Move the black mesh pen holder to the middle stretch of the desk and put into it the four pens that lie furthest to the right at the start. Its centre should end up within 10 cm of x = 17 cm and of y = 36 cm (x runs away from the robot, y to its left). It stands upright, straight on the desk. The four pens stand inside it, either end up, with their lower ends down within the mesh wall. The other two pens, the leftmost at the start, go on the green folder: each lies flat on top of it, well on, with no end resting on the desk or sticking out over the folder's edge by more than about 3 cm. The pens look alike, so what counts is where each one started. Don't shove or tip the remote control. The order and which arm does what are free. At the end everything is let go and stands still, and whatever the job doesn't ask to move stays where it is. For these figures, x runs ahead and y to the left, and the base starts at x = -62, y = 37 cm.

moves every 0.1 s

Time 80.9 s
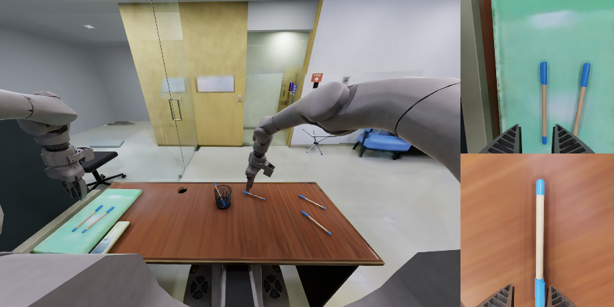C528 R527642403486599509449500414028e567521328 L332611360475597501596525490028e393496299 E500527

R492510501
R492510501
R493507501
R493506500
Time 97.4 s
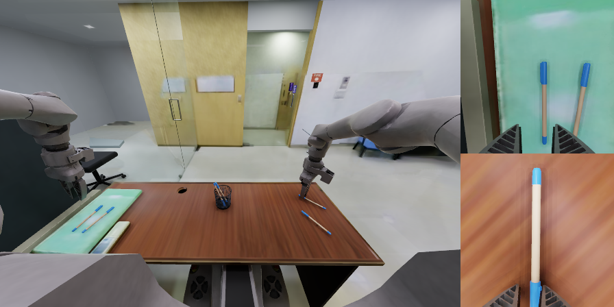C528 R606648392500600500424500434013e596529319 L332611360475597501596525490028e393496299 E500527

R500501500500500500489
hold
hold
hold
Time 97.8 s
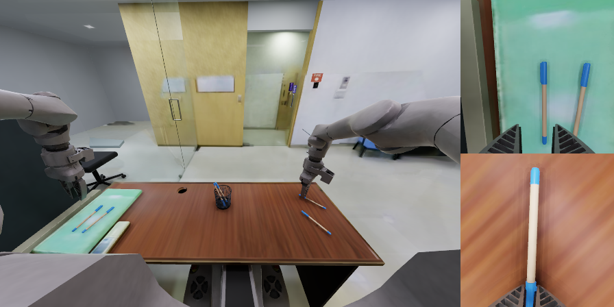C528 R606648392500600500424500435007e596529319 L332611360475597501596525490028e393496299 E500527

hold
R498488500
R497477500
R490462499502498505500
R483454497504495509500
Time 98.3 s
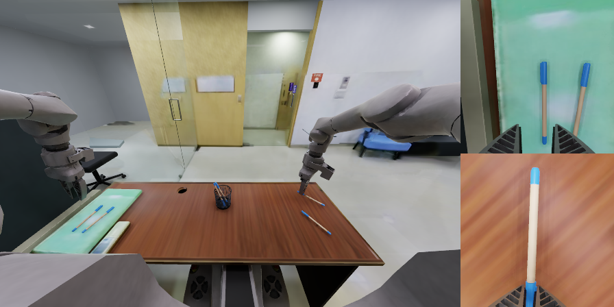C528 R600639391494600501427496432007e600521317 L332611360475597501596525490028e393496299 E500527

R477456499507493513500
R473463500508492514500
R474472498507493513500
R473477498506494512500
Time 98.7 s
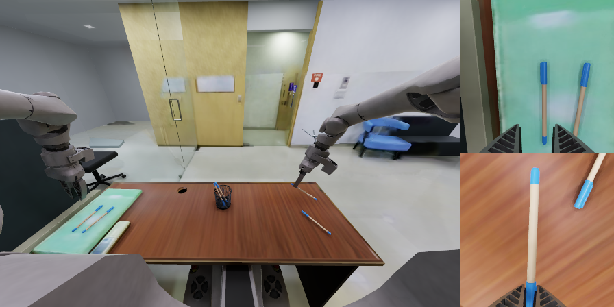C528 R587626391474596508436490424007e610510308 L332611360475597501596525490028e393496299 E500527

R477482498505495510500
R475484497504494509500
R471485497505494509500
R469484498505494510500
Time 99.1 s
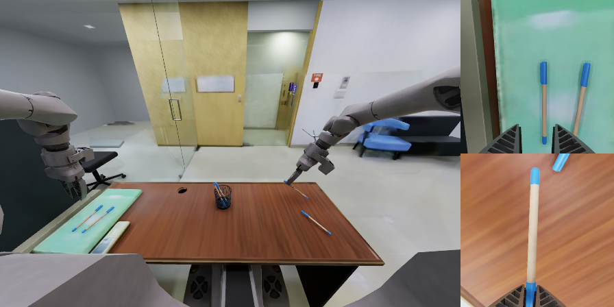C528 R575620390460591512444486419007e614509303 L332611360475597501596525490028e393496299 E500527

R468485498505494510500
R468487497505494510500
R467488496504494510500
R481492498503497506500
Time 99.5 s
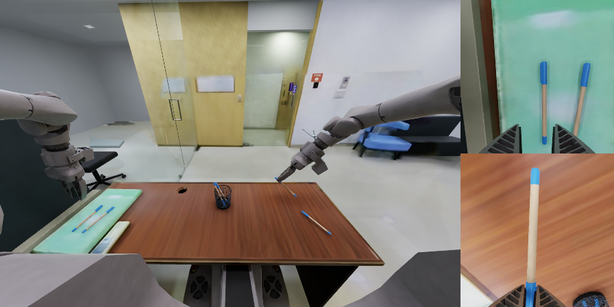C528 R562615389447584514452484414007e617510300 L332611360475597501596525490028e393496299 E500527

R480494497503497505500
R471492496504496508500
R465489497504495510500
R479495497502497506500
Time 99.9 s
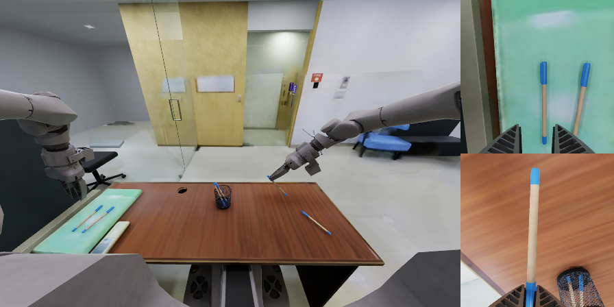C528 R551611388438577515459484410007e619512298 L332611360475597501596525490028e393496299 E500527

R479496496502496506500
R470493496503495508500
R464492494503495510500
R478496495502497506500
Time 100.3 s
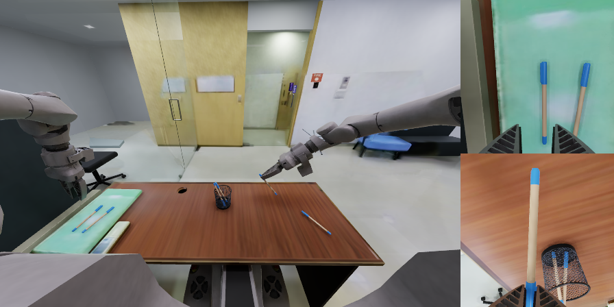C528 R540608387429570513467484407007e619515299 L332611360475597501596525490028e393496299 E500527

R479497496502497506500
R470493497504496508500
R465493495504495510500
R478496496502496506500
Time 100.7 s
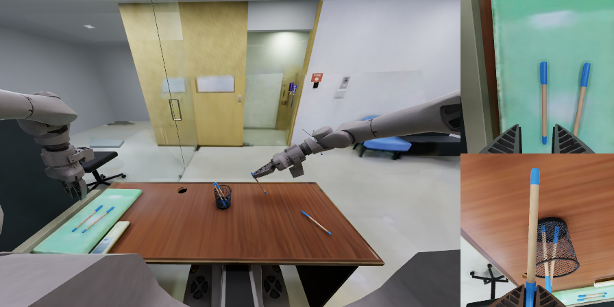C528 R528605386422561512474486405007e618519300 L332611360475597501596525490028e393496299 E500527

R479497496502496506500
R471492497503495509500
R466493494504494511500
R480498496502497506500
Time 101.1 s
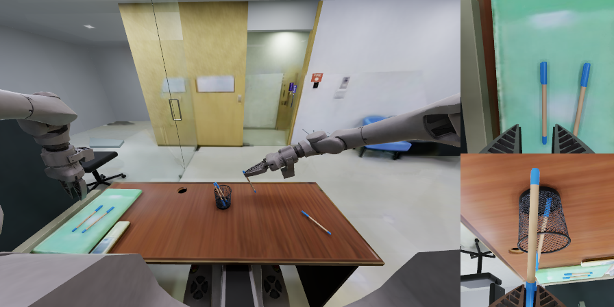C528 R517601385414551510482488402007e616524302 L332611360475597501596525490028e393496299 E500527

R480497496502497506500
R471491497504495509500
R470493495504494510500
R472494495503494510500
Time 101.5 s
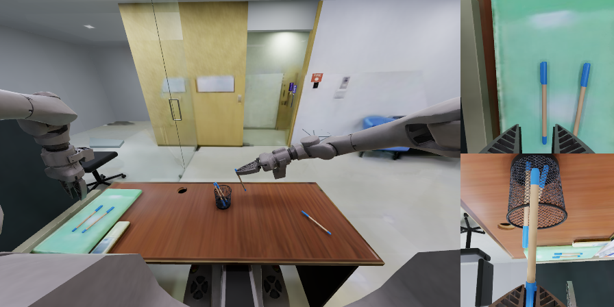C528 R506597384408539506490492401007e613529305 L332611360475597501596525490028e393496299 E500527

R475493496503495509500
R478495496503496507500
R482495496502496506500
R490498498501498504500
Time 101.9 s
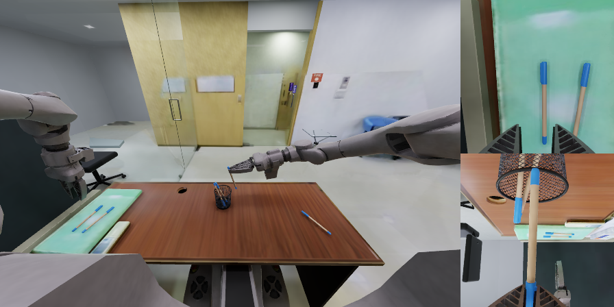C528 R498594383404529502496495400007e609534309 L332611360475597501596525490028e393496299 E500527

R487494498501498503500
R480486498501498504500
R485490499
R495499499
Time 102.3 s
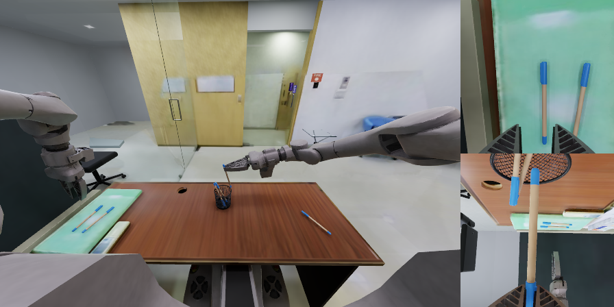C528 R493590383403526500499496400007e607535310 L332611360475597501596525490028e393496299 E500527

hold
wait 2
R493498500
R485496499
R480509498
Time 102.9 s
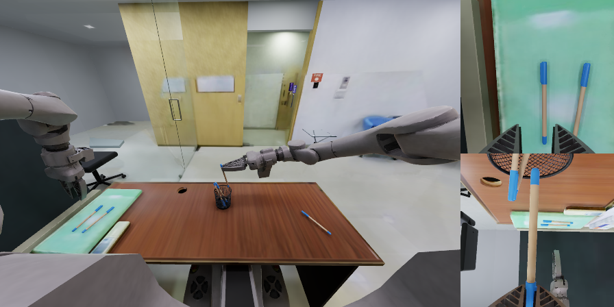C528 R489590383403525501498497400007e606536311 L332611360475597501596525490028e393496299 E500527

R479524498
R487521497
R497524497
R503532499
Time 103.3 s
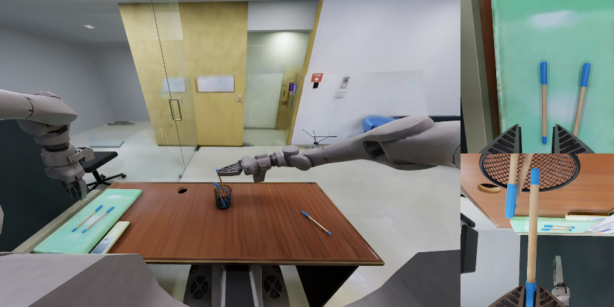C528 R485599383403525501498496400007e602541313 L332611360475597501596525490028e393496299 E500527

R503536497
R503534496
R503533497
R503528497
